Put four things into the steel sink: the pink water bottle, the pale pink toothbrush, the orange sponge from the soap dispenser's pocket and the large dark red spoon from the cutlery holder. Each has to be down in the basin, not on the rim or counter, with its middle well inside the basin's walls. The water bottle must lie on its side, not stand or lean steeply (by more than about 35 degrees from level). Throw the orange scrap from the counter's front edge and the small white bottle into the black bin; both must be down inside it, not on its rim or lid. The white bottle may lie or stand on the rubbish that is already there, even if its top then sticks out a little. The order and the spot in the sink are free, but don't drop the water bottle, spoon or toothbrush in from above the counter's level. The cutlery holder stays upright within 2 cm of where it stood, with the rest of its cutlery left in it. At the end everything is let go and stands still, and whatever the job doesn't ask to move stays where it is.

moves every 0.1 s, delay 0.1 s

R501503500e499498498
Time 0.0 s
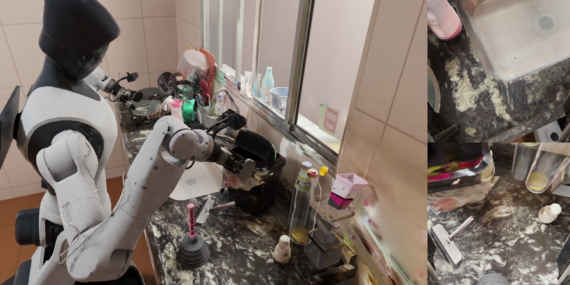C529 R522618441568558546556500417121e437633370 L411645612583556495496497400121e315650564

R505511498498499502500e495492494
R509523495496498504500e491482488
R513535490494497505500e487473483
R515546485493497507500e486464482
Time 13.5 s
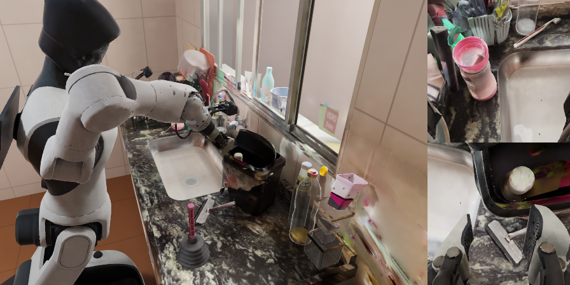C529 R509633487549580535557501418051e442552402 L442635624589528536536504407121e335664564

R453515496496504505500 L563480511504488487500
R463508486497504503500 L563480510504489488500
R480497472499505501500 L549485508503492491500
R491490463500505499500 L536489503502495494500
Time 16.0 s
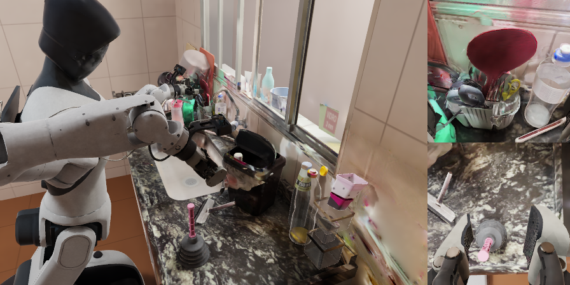C529 R505615421563575522533500406051e396567369 L484630639582505557557500418121e370667573

L525500517
L522500515
L512500509500500500460
L503500503500500500460
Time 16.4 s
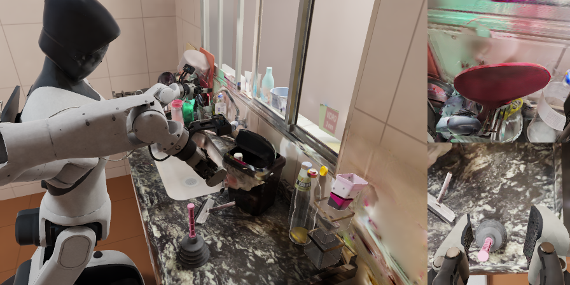C529 R505615421563575522533500406051e396567369 L494631645582505557557499418114e378664577

L500499500500500500460
L500499500500500500460
L500500500500500500460
L500500500500500500460
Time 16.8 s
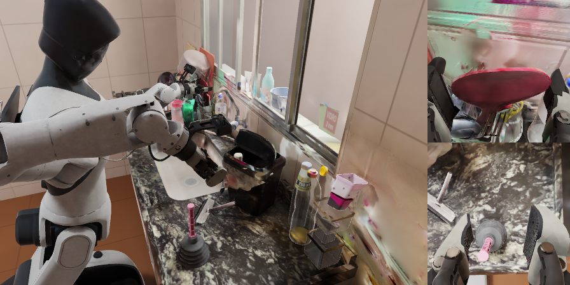C529 R505615421563575522533500406051e396567369 L494631645582505557557499418085e379663577

L500500500500500500460
hold
L498489499
L497477498
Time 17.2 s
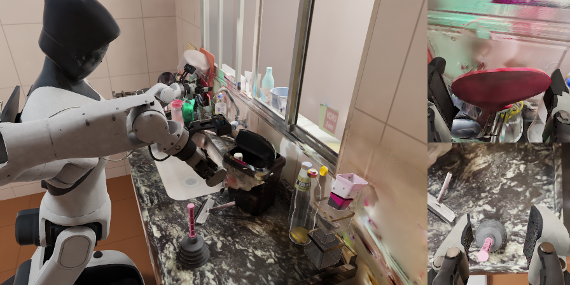C529 R505615421563575522533500406051e396567369 L494631645582506557557499418085e380663578

L496461496
L494454495
L493442494
L492434493
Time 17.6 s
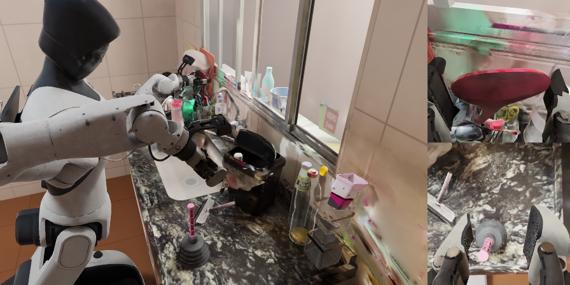C529 R505615421563575522533500406051e396567369 L493617643582507557557500418085e383660581

L492428492
L492429492
L493432492
L492434492
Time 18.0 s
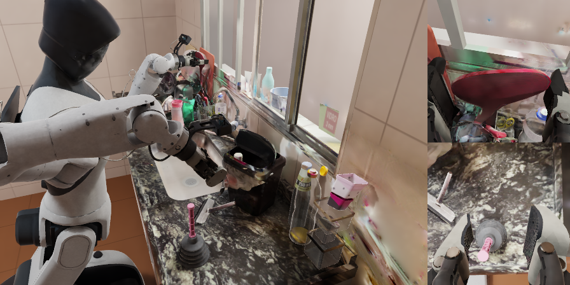C529 R505615421563575522533500406051e396567369 L490591641582507557557500418085e392650589

L494449494
L496462496
L499482498
L499493500
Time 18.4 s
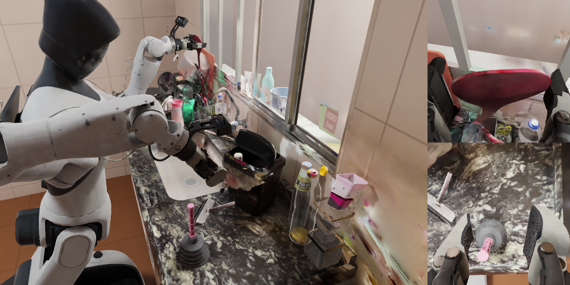C529 R505615421563575522533500406051e396567369 L487573638582505557557500418085e399640593

hold
hold
hold
L495501491498505505490
L490502481496509509490
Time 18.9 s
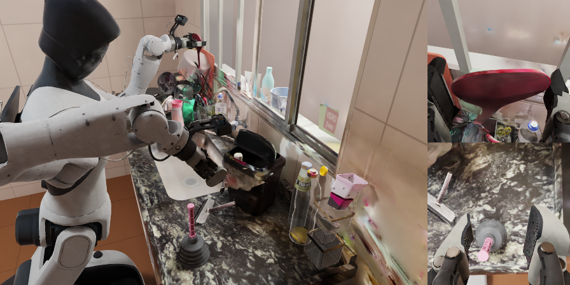C529 R505615421563575522533500406051e396567369 L487573638583508555556500417085e399638594

L483501471494514511490
L480507464492518515490e470472532
L483523465494517515490e451478536
L486541470499515515490
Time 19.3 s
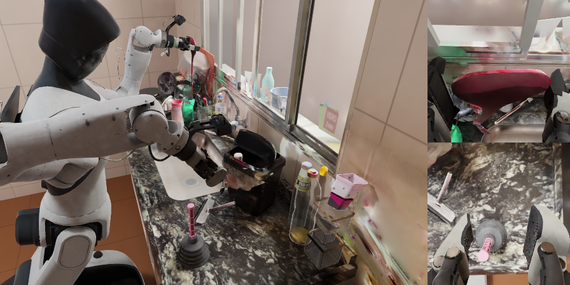C529 R505615421563575522533500406051e396567369 L482577624590528533535499406085e393632601

L494558466499515515490
L495562466498515514490e468511504
L495564467499515515490e468509503
L495564468500515515490
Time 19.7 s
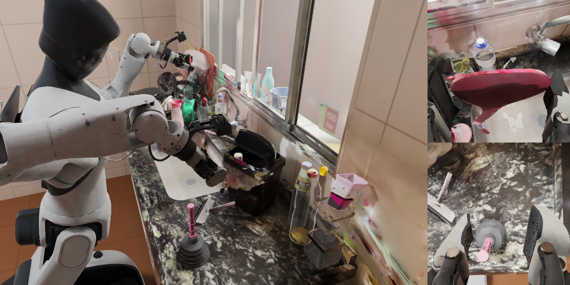C529 R505615421563575522533500406051e396567369 L479599609587547512512502401085e379633606

L496564467500516516490
L497564467501517516490e482499503
L499563468504518517490e485491507
L498564472506518518490
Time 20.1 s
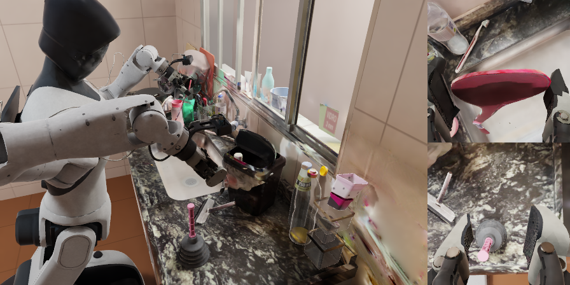C529 R505615421563575522533500406051e396567369 L477624595575565493487504401085e372636606

L499561472508520519490
L500559473509521519490e518491502
L502558472510521519490e521483504
L502558474511521519490
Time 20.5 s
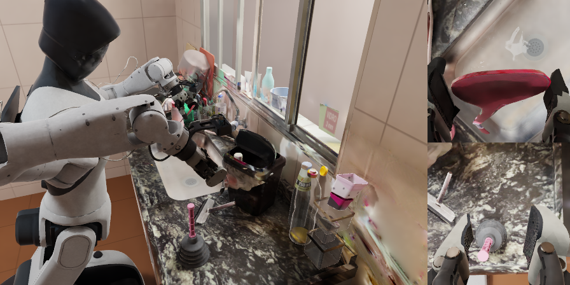C529 R505615421563575522533500406051e396567369 L477650584551584483456509410085e376632607

L502558474511522519490
L502558473511522519490e541480495
L503559475512520518490e544484489
L504559477513519517490
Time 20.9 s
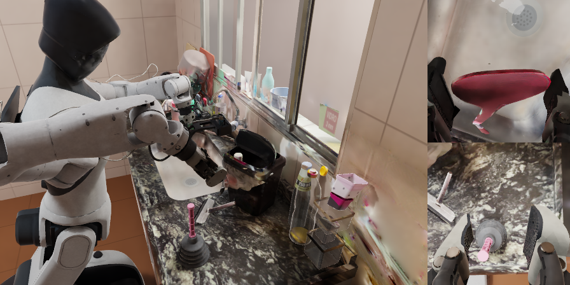C529 R505615421563575522533500406051e396567369 L477674573521597487429506430085e390627605

L507561478513517515490
L508564479513515513490
L509564481513512511490
L510564482513510509490e538512455
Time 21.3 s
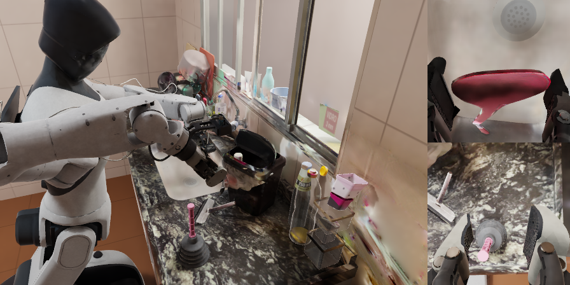C529 R505615421563575522533500406051e396567369 L480700565500600503414502449085e407629593

L506554486509507506490e528507464
L504540494507505503490
L503531500504502501490
L499529498
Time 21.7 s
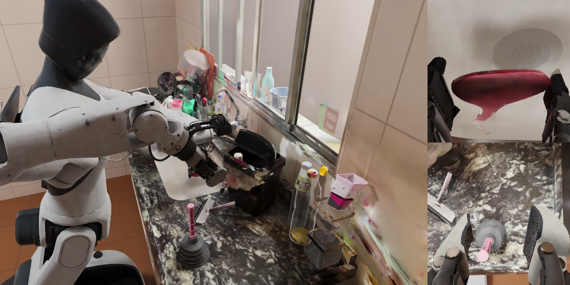C529 R505615421563575522533500406051e396567369 L483720561494599515410501457085e418633580

L498517499500500501521e506498493
L499506499500500501521e506492498
L502498501501501500518
hold
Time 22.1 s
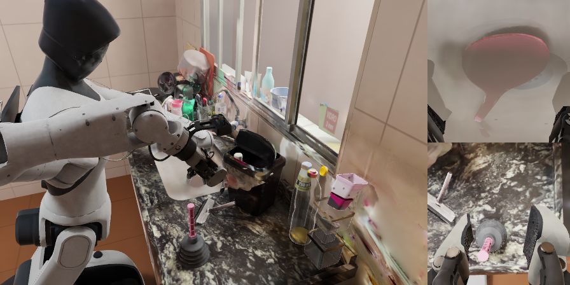C529 R505615421563575522533500406051e396567369 L482726561493598516409500458103e419633577

hold
hold
L500487499
L499474499
L502455504500499496460
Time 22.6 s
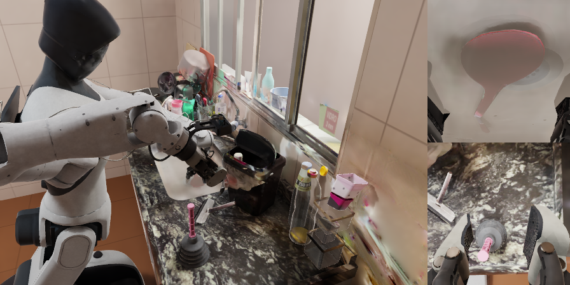C529 R505615421563575522533500406051e396567369 L482723560492598516409500458105e419631579

L503443508501498492460
L508438515501498486460e482463539
L511438520501498482460e476461539
L514445529502497479462
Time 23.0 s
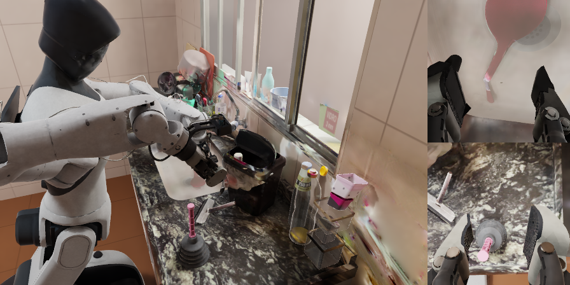C529 R505615421563575522533500406051e396567369 L484700564506598516412513455054e413621591

L517452531501497477477
L521466535501496476492
L526475539501495474500
L528490543501495474500
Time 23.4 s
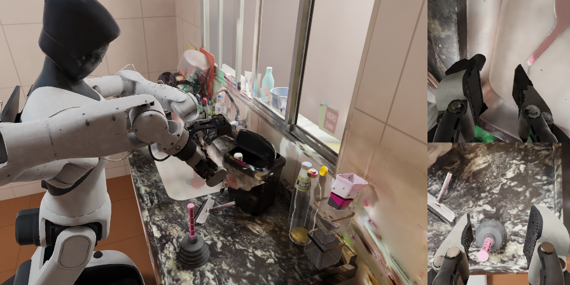C529 R505615421563575522533500406051e396567369 L493683577539590519424543451024e401614603

L529499547502495474500
L528504547502495475500
L528505546501495476500
L520506536501496482500
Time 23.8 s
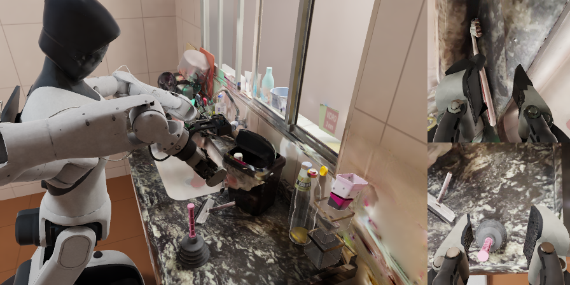C529 R505615421563575522533500406051e396567369 L508679595570567524451570447024e392617607

L512506527501496488500e495516498
L505505512500498494500e497512498
L501504504
hold
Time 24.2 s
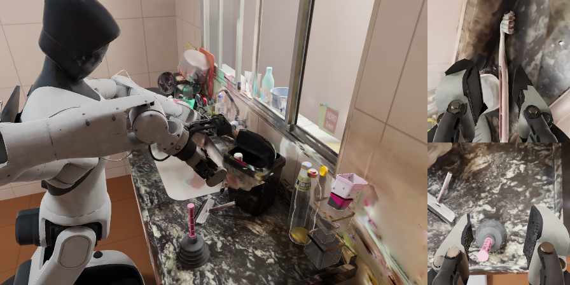C529 R505615421563575522533500406051e396567369 L512681604578556527465577446024e390622607

hold
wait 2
L506508506499501501500
L513515512497501502500
L515518517496500503500
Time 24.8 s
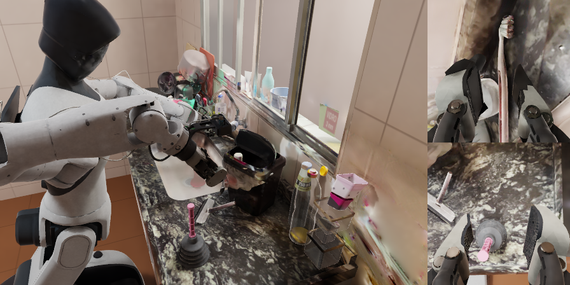C529 R505615421563575522533500406051e396567369 L514683605579556525463576446024e391622606

L515518517496500503500
L510511512
L505505507
L504503503
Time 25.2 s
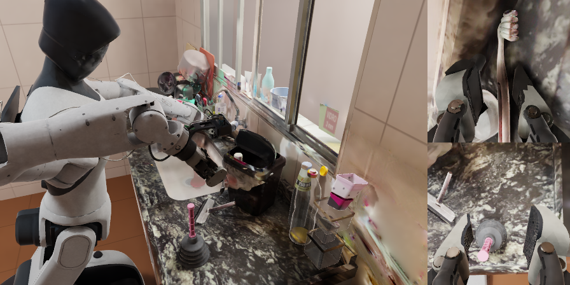C529 R505615421563575522533500406051e396567369 L519689611577560523461572443024e396624603

L503504504
L502504504
L502504504
L501503502
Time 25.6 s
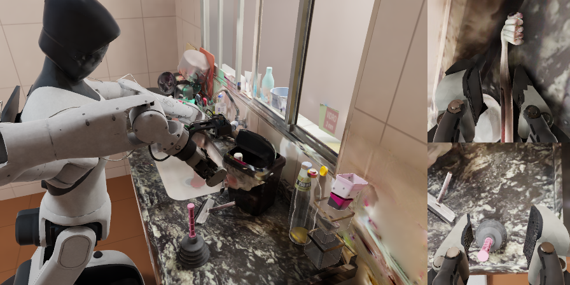C529 R505615421563575522533500406051e396567369 L521690612577559523461572442024e397625602

L499503501
L498503500
L498503500
L498502500
L499502500
L499502501
L499502500
L499502500500500501476
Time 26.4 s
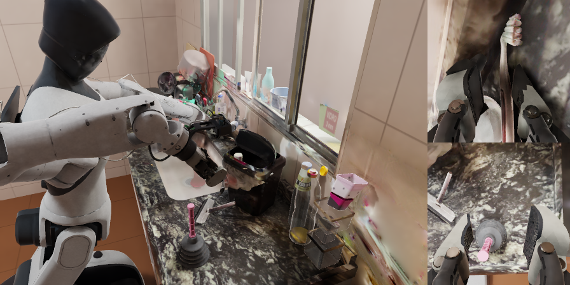C529 R505615421563575522533500406051e396567369 L521690612577559523461572443023e398625602

L499502500500500501476
L500499501500500500488
L500499500500500499490
L501499500500500499490
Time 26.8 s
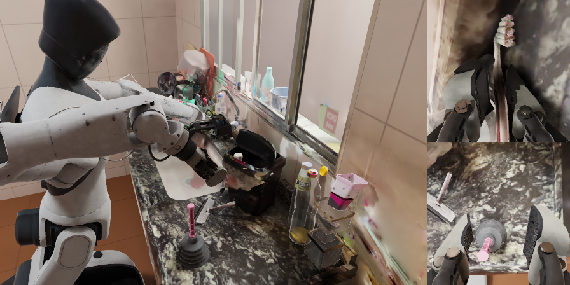C529 R505615421563575522533500406051e396567369 L521691612577560523461572443010e398625602

L500499500500500500490
L497492496
L495486492
L491480484
